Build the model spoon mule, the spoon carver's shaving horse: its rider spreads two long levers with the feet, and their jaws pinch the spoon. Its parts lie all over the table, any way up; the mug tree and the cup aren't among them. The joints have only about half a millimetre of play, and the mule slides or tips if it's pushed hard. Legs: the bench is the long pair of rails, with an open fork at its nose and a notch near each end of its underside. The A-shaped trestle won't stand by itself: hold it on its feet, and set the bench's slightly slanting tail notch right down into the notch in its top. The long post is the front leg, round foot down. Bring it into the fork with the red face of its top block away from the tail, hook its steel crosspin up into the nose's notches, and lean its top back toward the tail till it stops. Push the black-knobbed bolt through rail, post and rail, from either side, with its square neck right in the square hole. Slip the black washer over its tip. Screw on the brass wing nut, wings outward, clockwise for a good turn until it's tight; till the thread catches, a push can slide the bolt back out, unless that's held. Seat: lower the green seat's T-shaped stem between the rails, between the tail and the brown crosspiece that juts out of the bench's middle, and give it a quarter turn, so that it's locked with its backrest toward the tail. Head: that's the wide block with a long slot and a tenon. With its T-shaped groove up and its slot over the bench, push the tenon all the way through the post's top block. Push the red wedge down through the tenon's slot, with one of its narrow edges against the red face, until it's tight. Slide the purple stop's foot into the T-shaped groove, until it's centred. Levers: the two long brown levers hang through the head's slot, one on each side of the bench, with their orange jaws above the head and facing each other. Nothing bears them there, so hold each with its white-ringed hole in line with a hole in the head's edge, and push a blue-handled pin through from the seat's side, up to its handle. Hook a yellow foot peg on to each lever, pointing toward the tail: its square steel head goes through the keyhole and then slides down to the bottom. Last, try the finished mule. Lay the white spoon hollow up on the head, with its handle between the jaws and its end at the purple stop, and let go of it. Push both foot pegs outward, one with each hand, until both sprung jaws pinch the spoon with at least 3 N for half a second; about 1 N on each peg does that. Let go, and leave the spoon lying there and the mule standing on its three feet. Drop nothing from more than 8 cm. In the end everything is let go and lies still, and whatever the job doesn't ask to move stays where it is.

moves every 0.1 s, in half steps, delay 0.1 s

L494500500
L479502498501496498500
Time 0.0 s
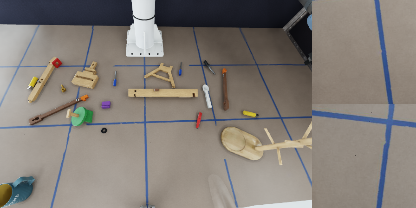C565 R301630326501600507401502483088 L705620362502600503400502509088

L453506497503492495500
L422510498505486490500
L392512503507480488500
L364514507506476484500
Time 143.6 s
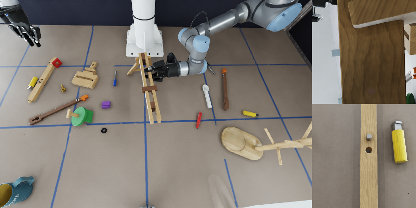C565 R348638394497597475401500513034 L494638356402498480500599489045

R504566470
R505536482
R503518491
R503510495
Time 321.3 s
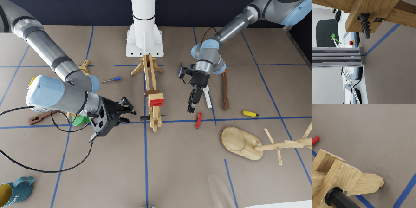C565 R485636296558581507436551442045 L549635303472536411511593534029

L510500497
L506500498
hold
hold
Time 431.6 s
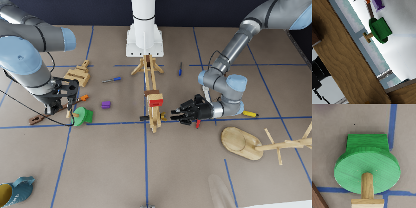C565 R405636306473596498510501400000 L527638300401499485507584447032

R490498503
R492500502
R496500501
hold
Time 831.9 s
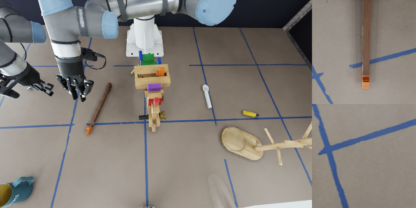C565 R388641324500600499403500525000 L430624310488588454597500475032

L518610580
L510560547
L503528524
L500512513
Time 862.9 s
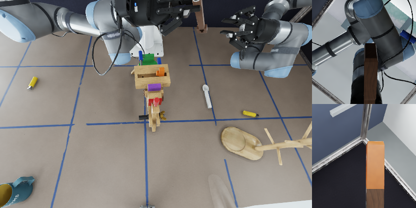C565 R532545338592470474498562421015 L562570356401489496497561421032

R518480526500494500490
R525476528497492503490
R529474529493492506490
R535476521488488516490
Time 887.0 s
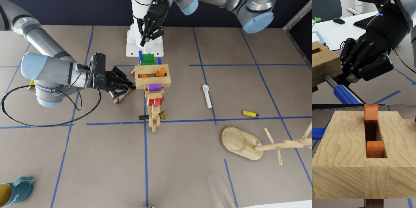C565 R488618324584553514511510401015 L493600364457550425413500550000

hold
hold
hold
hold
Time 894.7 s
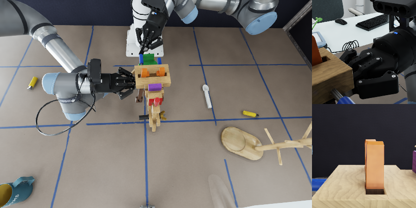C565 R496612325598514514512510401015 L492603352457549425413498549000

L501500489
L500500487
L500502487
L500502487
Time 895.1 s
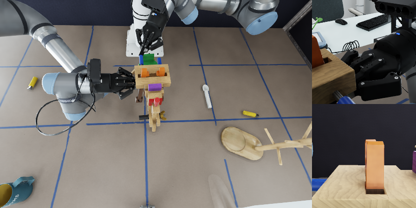C565 R496612325598514514512510401015 L492603351457549425413498549000

L501502489
L502500491
L502500493
L500500494
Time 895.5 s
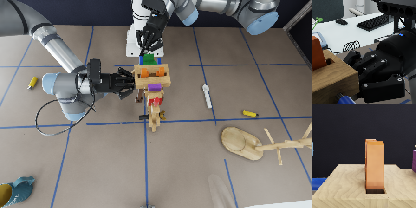C565 R496612325598514514512510401015 L492603350457549425413498549000

L500500494
L500500492
L500500492
L500500494
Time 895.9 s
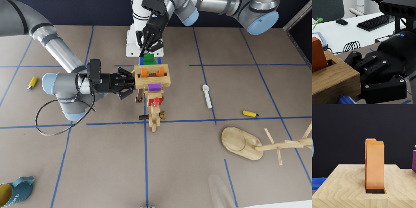C565 R496612325598514514512510401015 L492603349457549425413498549000

L502500493
L502500493
L502500491
L502500491
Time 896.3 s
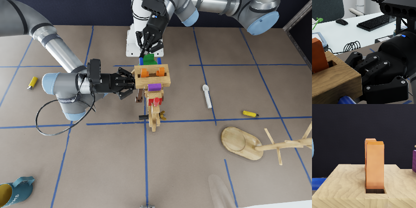C565 R496612325598514514512510401015 L492603348457549425413498549000

L502500491
L500500494
hold
hold
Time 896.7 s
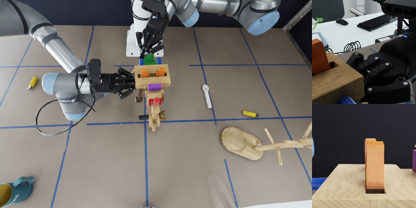C565 R496612325598514514512510401015 L492603347457549425413498549000

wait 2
L502496506
L503496512
L504494513
L503494518
L504496522
L504496522
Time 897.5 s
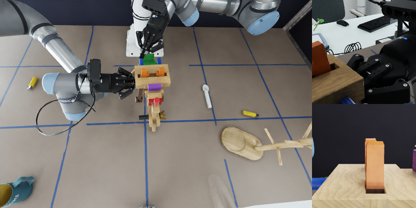C565 R496612325598514514512510401015 L492602348457549424413498549000

L504496522
L504498520
L503498518
L503498516
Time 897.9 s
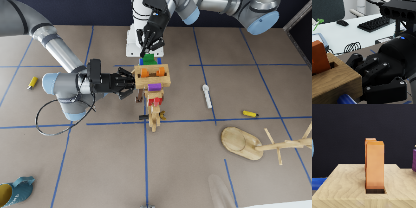C565 R496612325598514514512510401015 L493602350457549424413498549000

L502498514
L502498514
L502500514
L502500514
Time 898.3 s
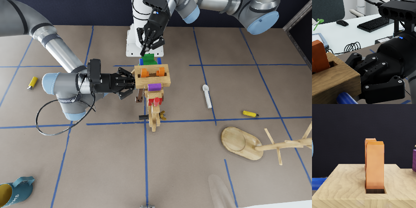C565 R496612325598514514512510401015 L493601351457549424413498549000

L502500514
L502500514
L502500512
L501500510
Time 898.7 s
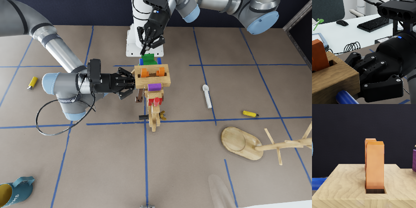C565 R496612325598514514512510401015 L493601352457549424413498549000

L501500510
L502500512
L502500512
L501498510
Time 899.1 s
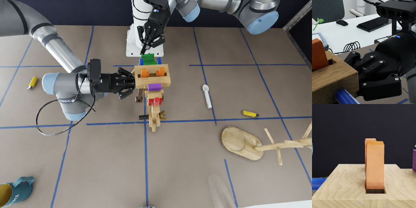C565 R496612325598514514512510401015 L493601353457549424413498549000

L501498510
L500498508
R500498500500500500514 L502500506
R500500500500500500511
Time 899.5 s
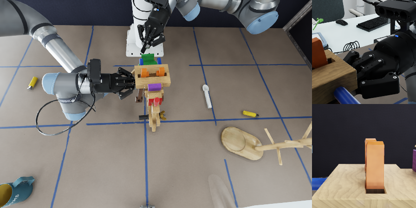C565 R496612325598514514512510401015 L494601354457549424413498549000

R500500500500500500511
R500500500500500500511
hold
hold
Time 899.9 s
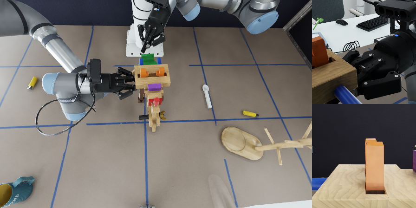C565 R496612325598514514512510401026 L494601355457549425413498549000

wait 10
R465494494
R397486485
R363482482
R378484484
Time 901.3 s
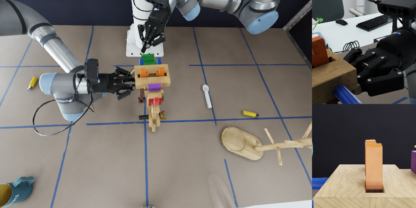C565 R492611324598514514512510401025 L494601355457549425413498549000

R412488491
R448494495
R474496497
R487498498
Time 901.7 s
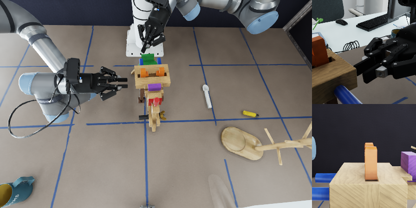C565 R480609323598514514512510401025 L494601355457549425413498549000

R494500500
R496500499
hold
hold
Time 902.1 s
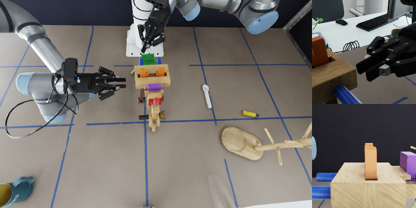C565 R479609322598514514512510401025 L494601355457549425413498549000

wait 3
R496504501501502502500
R482512501504506507500
R459526502508512514500
R430538504513518523500
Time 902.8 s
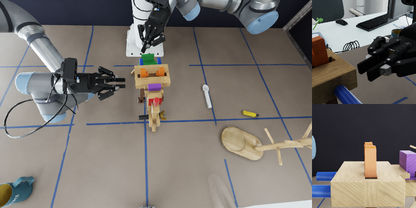C565 R478610322598515513511511401025 L494601355457549425413498549000

R402548508516526533500
R375552516521530542500
R356552526524536547500
R341546539526538551500
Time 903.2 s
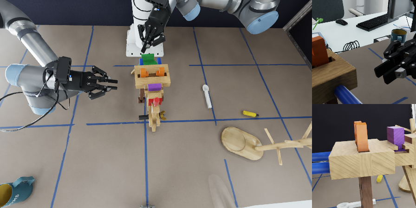C565 R468615323596526505500518402025 L494601355457549425413498549000

R334536552527538550500
R338526559525536549500
R349514562524532545500
R373506559520528538500
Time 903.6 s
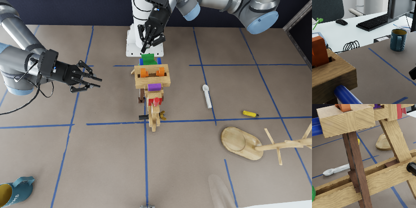C565 R448620329589546495480527406025 L494601355457549425413498549000

R404500547515520529500
R437500533510514518500
R464498519505508511500
R482500510504504505500
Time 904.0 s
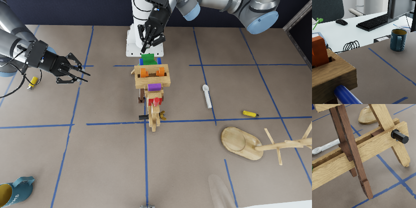C565 R436621335581558490468530410025 L494601355457549425413498549000

R491500505
hold
hold
hold
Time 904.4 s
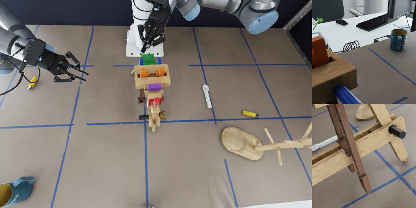C565 R434621335580559490466530411025 L494601355457549425413498549000

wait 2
R497502497
R484510494502504506500
R463524488506510513500
R437540483513516521500
R408554479517524530500
R379566480524530539500
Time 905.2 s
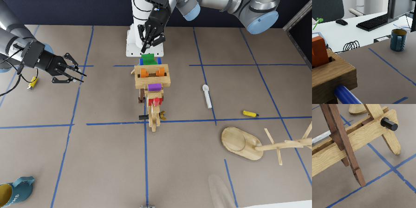C565 R430623334577563489462531413025 L494601355457549425413498549000

R349576482530536545500
R322584490534542552500
R298586502539548555500
R277584516542552558500
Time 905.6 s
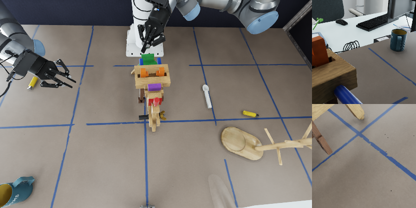C565 R413632332562577487444532424025 L494601355457549425413498549000

R260578534547556559500
R251570553549558559500
R307548547538546543500
R306540562540546542500
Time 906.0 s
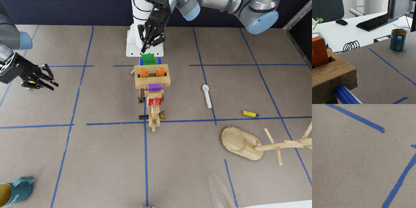C565 R385642335539592491421528445025 L494601355457549425413498549000

R306530577539548541500
R297524596544554543500
R293516612546556543500
R302508621546556541500
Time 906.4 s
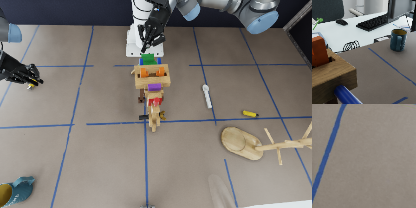C565 R361646343521598501408520467025 L494601355457549425413498549000

R320500625542554537500
R344494620539548532500
R370490610533542528500
R398488591527534521500
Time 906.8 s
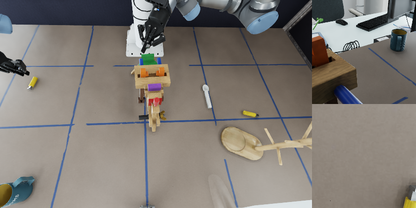C565 R339647358507598516401508491025 L494601355457549425413498549000

R428490567519526515500
R455492545514516511500
R474496526508510506500
R488498514503504503500
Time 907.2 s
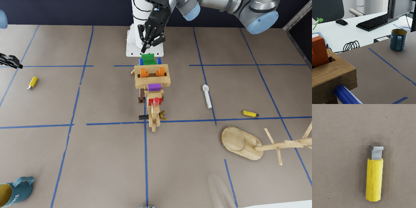C565 R330645366502597524400502503025 L494601355457549425413498549000

R493500506
hold
hold
hold
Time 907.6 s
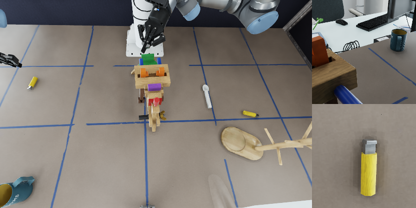C565 R328645368501597526400500505025 L494601355457549425413498549000

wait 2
R501506498
R497522488497500503500
R493544477489500505500
R492568465481498508500
R491586455475500507500
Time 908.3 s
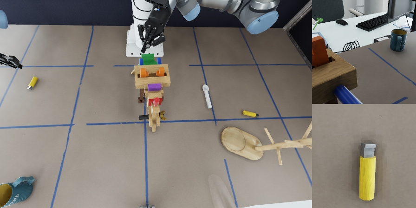C565 R328647367500597524400499505025 L494601355457549425413498549000

R495598449468500505500
R500600450467502501500
R505594453466502498500
R509580462470504496500
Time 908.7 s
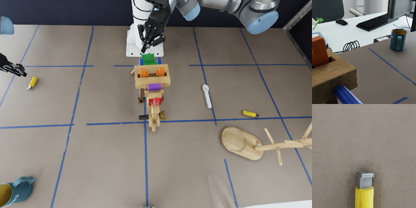C565 R327658361498599512400497505025 L494601355457549425413498549000

R510560470475504495500
R507540481484502496500
R505522488491502497500
R503512495
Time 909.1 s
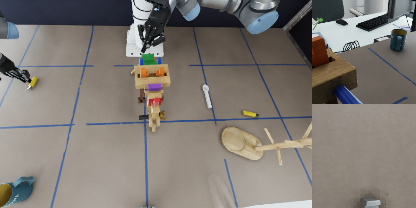C565 R328666357499600501400499506025 L494601355457549425413498549000

R501506498
hold
hold
hold
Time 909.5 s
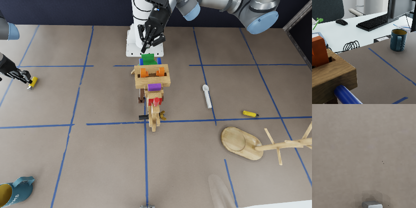C565 R328667357500600500400500507025 L494601355457549425413498549000

hold
hold
R502506499500500500516 L500500500500502500540
R502510499500500500516 L500500500500502500540
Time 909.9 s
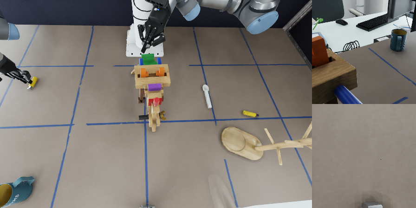C565 R328668357500600500400500507025 L494601355457549425413498549000

R500518500500500500516 L500500500500502500540
R500526500500500500516 L499500498500500500540
R500530500 L502500499500500500534
R500534500 L502502499500500500517
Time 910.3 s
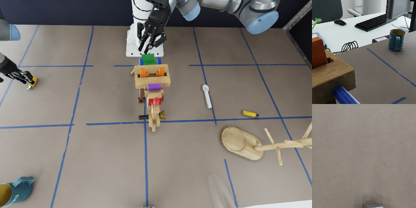C565 R328670357500600500400500507042 L494600355456549425413498550032

R500528500
R500522500
R500518500
R500514500
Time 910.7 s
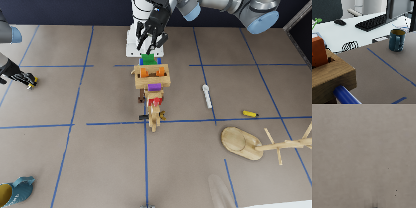C565 R328673357500600500400500507042 L494601355456549425413498550042

R500510500
R500506500
R500502500500500500460
R500500500500500500460
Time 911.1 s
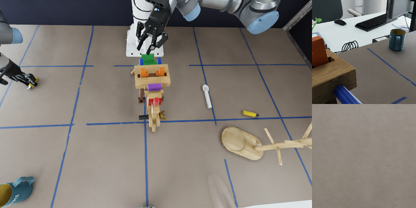C565 R328674357500600500400500507042 L494601355456549425413498550042

R500500500500500500460
hold
R500500500501500502474
R500500500500500500478
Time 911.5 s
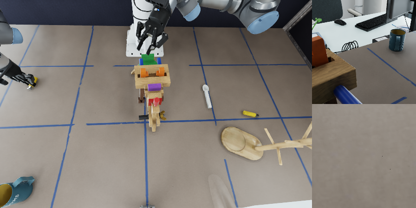C565 R328675357500600500400500507022 L494601355456549425413498550042

R500500500500500500478
R500500500500500500478
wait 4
R500492500
R500486500
R500480500
R498476501
R498474501
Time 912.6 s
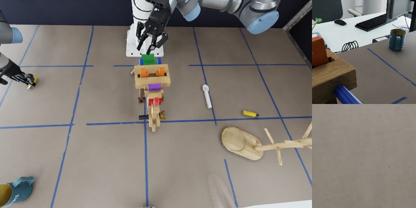C565 R328673357500600500400500507022 L494601355456549425413498550042

R498478501
R498480501
R498480501
R498482501
